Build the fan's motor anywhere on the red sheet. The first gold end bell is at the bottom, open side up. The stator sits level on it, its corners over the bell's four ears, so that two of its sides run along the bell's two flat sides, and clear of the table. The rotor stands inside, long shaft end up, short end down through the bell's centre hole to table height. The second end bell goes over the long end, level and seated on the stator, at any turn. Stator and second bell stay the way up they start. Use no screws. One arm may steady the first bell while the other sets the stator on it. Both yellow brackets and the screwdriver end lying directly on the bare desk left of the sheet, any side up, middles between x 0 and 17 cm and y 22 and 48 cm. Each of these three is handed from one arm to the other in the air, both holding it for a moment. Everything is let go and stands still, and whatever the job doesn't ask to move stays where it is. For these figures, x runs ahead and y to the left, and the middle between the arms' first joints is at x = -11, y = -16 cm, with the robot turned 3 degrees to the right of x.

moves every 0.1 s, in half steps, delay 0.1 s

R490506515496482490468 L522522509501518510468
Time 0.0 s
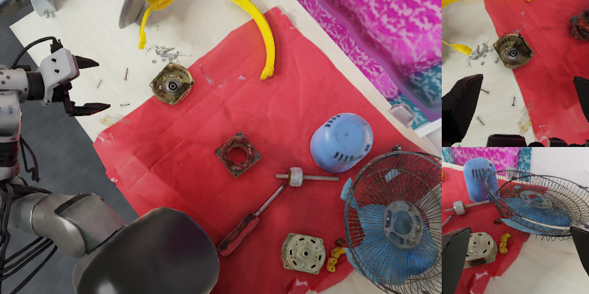C578 R556693212539526588591503459082e495695169 L445697321579557523529498404082e409683269

R481514532491464481468 L546542517502534517468
R472520543487452474480 L557560520504546524480
R469522546485448473500 L553570518502548526500e522470561
R469522546487448471500e529488489 L548576515502550528500e528466564
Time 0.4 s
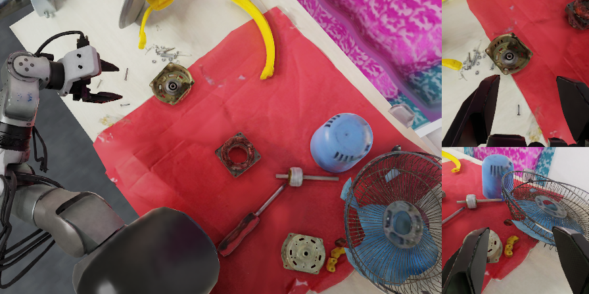C578 R553694217524526593597492478051e497696170 L452703324576565509510502401051e412681275

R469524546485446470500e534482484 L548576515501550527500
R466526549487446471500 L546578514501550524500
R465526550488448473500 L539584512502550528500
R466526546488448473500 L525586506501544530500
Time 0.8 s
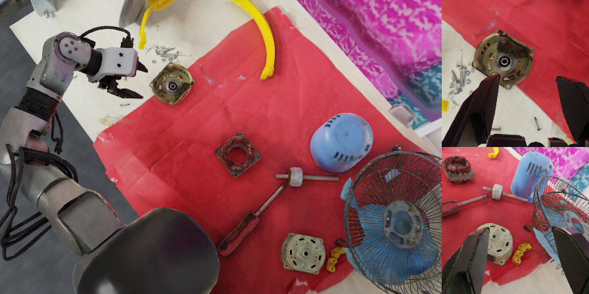C578 R547698225499533595596474510051e504694168 L462714328566574489480504402051e419678287

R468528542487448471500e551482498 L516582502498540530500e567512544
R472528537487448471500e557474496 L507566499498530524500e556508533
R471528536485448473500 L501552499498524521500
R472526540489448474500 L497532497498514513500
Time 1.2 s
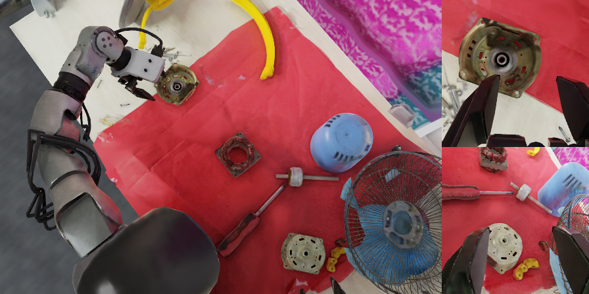C578 R542703233477543587582461541051e513692169 L467726329551583477458501409051e430680294

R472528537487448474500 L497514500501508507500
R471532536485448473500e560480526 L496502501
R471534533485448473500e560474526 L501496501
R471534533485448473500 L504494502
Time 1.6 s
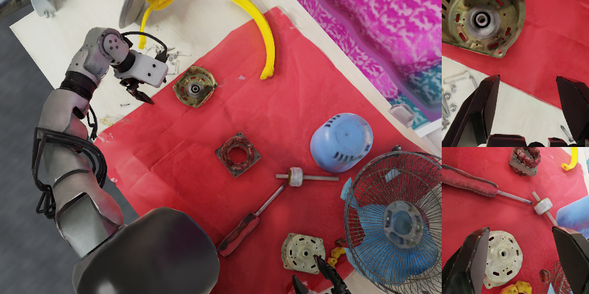C578 R538707240459554573558453567051e523691175 L466729329546585474454498411051e433681296

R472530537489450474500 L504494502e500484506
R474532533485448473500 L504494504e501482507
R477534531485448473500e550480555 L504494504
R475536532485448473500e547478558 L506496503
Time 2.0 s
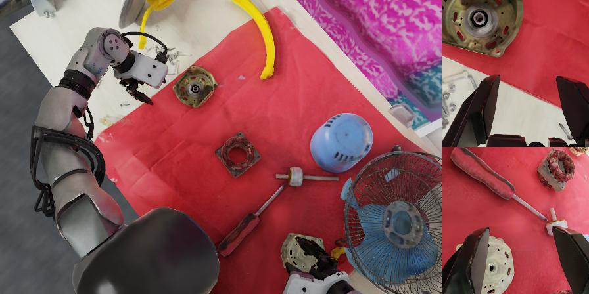C578 R533712247449566555525451583051e532689183 L466729329545585474453498412051e432680296

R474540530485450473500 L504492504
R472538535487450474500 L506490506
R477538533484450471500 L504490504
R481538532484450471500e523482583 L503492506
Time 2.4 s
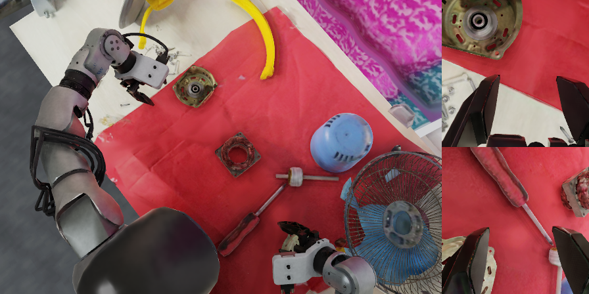C578 R528718254448580530486457589051e539687197 L466730328546585474453498412051e433680296

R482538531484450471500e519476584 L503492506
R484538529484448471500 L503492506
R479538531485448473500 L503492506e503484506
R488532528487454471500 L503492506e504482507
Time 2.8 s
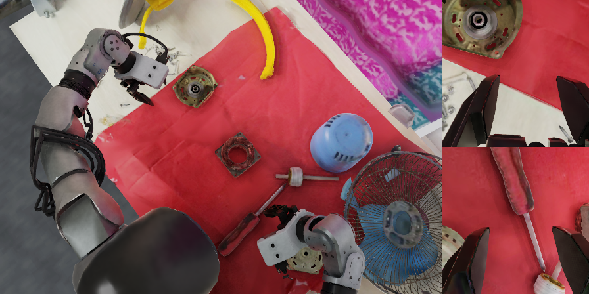C578 R524724259454588510456467584051e540685210 L466730328546585474453498412051e433679296

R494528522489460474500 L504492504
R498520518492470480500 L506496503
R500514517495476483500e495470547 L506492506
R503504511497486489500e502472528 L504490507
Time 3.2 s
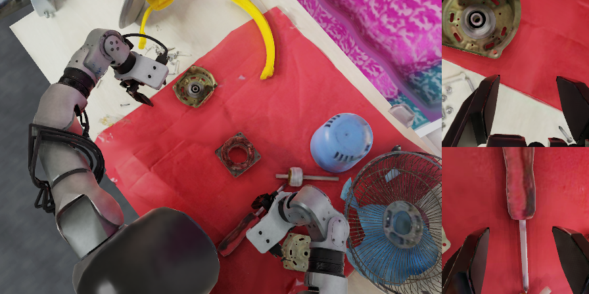C578 R521729263466594494433480572051e538683222 L466730328545585473453497412051e433678296

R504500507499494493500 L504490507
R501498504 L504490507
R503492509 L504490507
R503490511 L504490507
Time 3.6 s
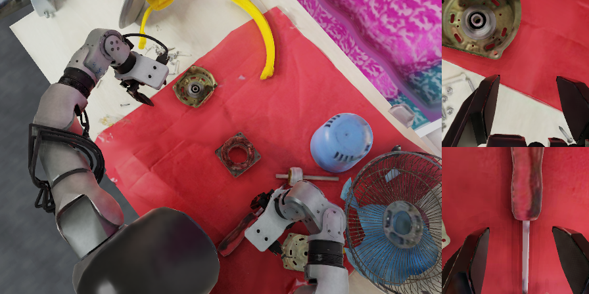C578 R521731263469595492431484570051e538681224 L466730328545585473453497412051e433678297

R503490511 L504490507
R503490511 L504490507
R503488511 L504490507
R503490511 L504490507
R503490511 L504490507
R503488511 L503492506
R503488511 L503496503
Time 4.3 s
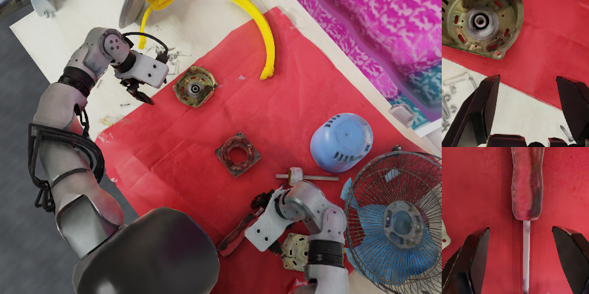C578 R521731263469595492431484570051e538681224 L466729329546585474453498412051e433677297

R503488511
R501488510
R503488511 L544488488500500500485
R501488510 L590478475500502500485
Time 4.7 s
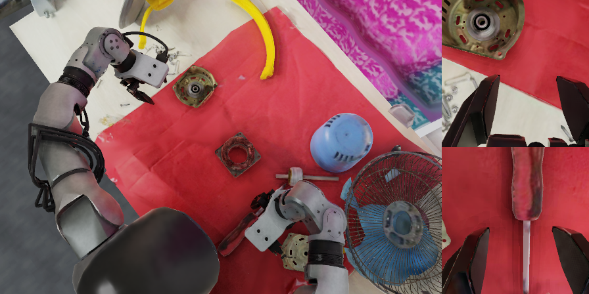C578 R521731263469595492431484570051e538681224 L467729329546585475453499412048e433677297

R501490510 L593496470497502500492
R501490510 L569524471
R503490511 L533542480
R503490511 L520536489
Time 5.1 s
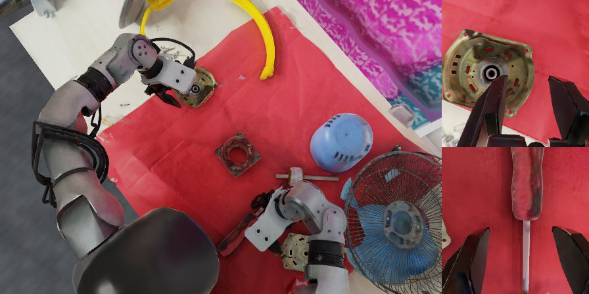C578 R521731263469595492431484570051e538681224 L481730324546584473453498412036e435678298

R501490510 L513524496
R501488510 L507518499
R501488510 L504510499
R503490511 L504504499
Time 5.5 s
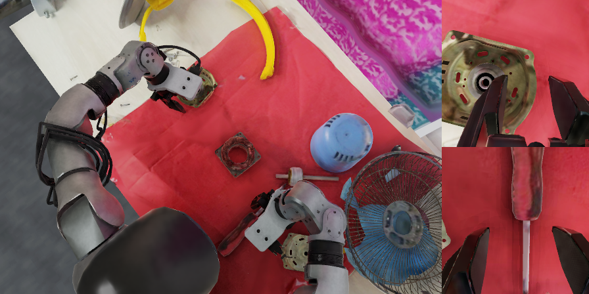C578 R521731263469595492431484570051e538681224 L483733324546585474453498412036e437680298

R503490511 L503502500
R503490511 L504502499
R501488510 L504502499
R501488510 L504502499
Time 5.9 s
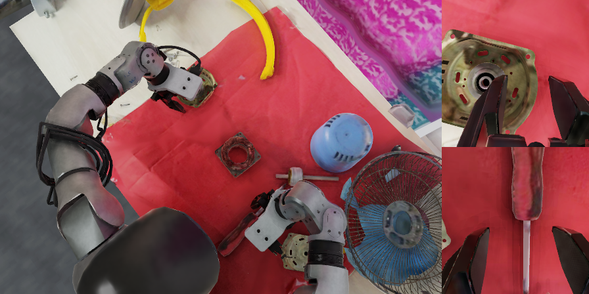C578 R521731263469595492431484571051e538681224 L483733324546585474454498411036e437680298

R501488510 L504502499
R501490510 L504500499
R503490511 L504500499
R501490510 L504500499
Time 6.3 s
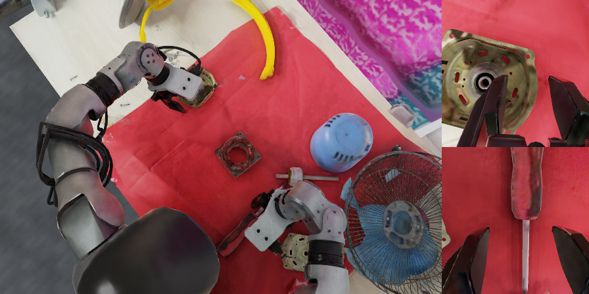C578 R521730263469595492431484570051e538681224 L483733324546585474454498411036e437680298

R501492510 L504500499
R500492508 L504500499
R500492508 L504500499
R501492507 L504500499
R501492507 L504500499
R501492507 L504500499
R500492508
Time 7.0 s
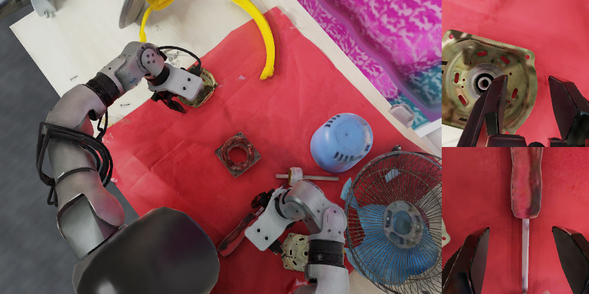C578 R522730263470595492431484570051e538680224 L483734323546585474453498412036e437680298

R500492508
R500494506
R500494506
R500494506
R500494506
R500494506
R500494506
R498494504
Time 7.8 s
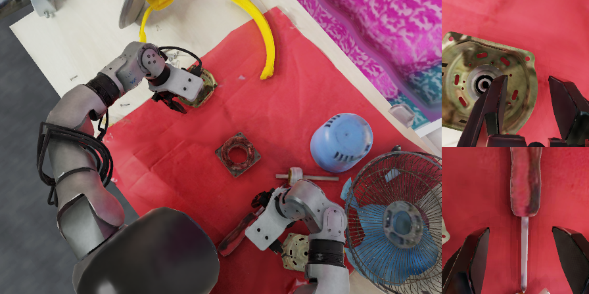C578 R522730264470595492431484570051e538680225 L483734323546585474453498412036e437681298

R498496504
hold
hold
hold
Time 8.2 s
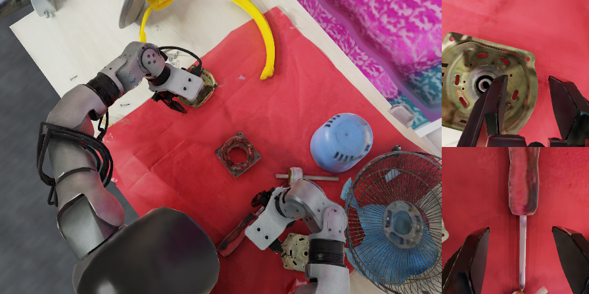C578 R522729264470595493430483570051e539680225 L483734323546585474453498412036e437681298

hold
R501500501501500501495 L500500500500500500464
R500500500501500501495 L500500500500500500464
L500500500500500500477
L500500500500500500493
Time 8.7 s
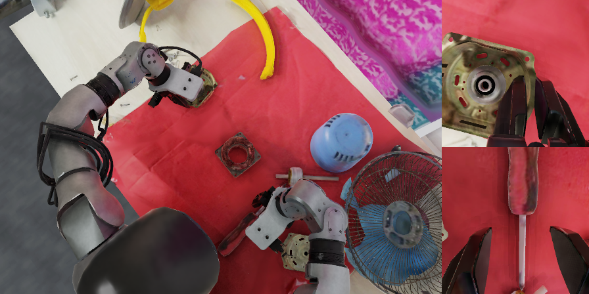C578 R522729264469595493431483570047e539680225 L483734323546585474453498412007e437681298

L500500500500500500493
L500500500500500500493
R485512493 L501482499
R471524484500498500500 L504464496500502500493
R468530481 L530462474500520500494
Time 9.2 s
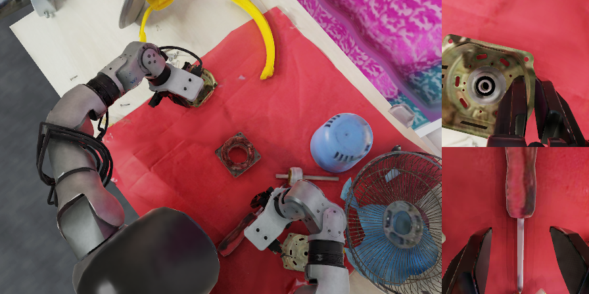C578 R519731263468594493431482570047e539681224 L483731323546585474452499412007e437680298

R474528484e505502487 L556470452500538500494
R481524485e507492493 L526488429500550500494
R485526481 L474502417498554504494
R483522485 L445512436500546503494
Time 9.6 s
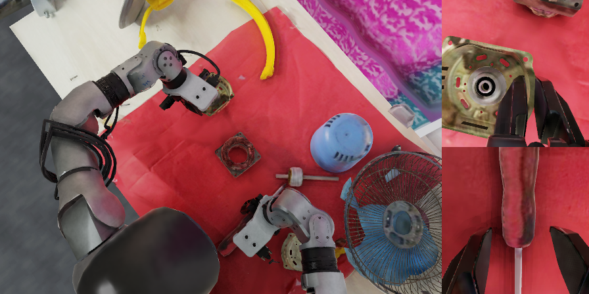C578 R515735261469595494430481569047e539682221 L487728314538585463432498426007e438679298

R489518488 L453516456500536497494
R495512491 L474520481500518497494
R499508496e504488504 L487522495500508497494
R502506496e506484506 L497520503
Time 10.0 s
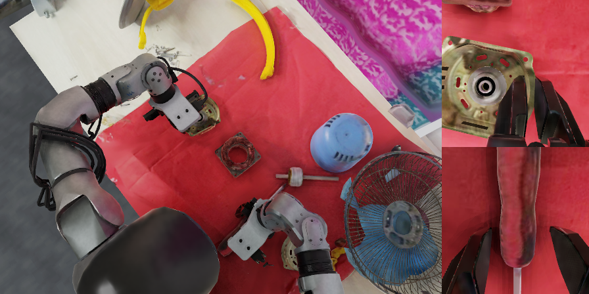C578 R513736260469595494430481569047e539683220 L482731308532584457422498438007e433678297

R500506494 L496520501
R494504494 L496512501
R497502497 L497506500
L496504498
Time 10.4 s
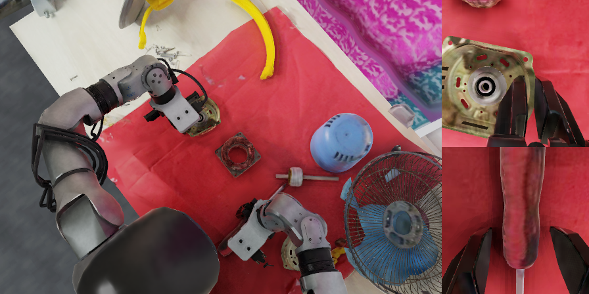C578 R514737259469595494430482569047e540681221 L482733308533584457421499438007e434680297

L497502500
L497502500
L496502498
L496502498
L496502498
L496502498
L496504498
L497502500
L496502501
L496502501
R500500500500498500460 L497502500500500503540
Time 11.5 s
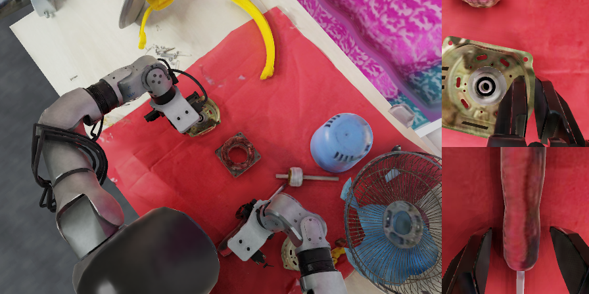C578 R514737259469595493430482569047e540681221 L482733308533584457421499438007e434680297

R500500500500498500460 L497502500500500500540
R500500500500500500467 L497502500500500500540
R500500500500500500473 L497502500499500501529
R500500500500500500473 L496502498500498503516
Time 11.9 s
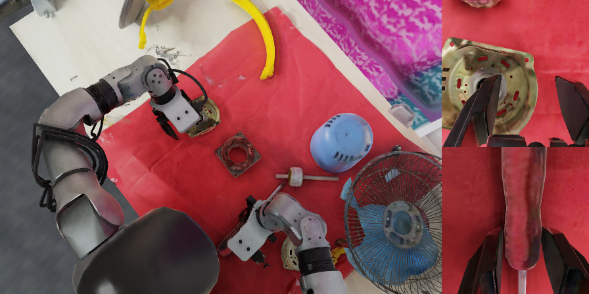C578 R513737259469595493430482569028e540681221 L482733308533584457421500439053e434680297

R500500500500500500472 L496504498500498503506
L496502498
L496504501
L494504500
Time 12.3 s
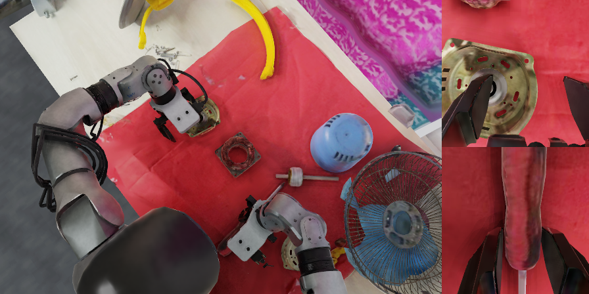C578 R513737259469595493430482569028e540681220 L482733308533584457421499439063e434679297

R489492486 L494504500
R475484471 L497502500
R463478461 L494504500
R457474464 L494504500
R471468478503506500490e515482478 L488482508
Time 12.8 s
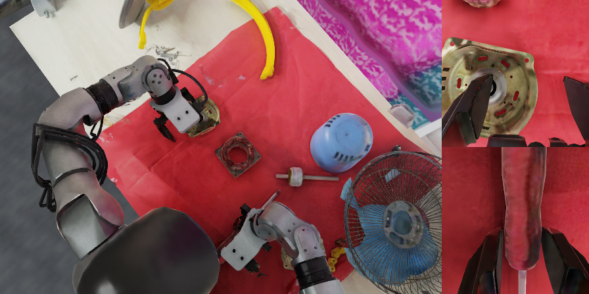C578 R510735254470595493429483569028e541680217 L482733308533584457421499438063e434679297

R485460493507512499490e516472482 L481462518
R514448520513528499490 L493442513492492500500
R529436542518542499490 L510436502486486497500
R546428563524550496490 L536434480475472497500
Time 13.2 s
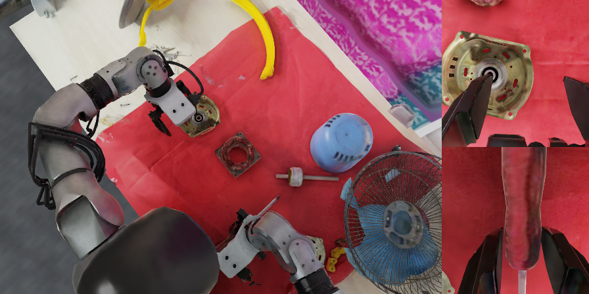C578 R510726255471596502439480577028e544676212 L480726310533583456423497436063e433675297

R551426571527552496490 L553434463468464498500e500468506
R558432572527552496490 L566436451462458498500e504472507
R562432574527554496490 L566442445459456500500
R565436577527554496490e504472507 L562454444456456500500
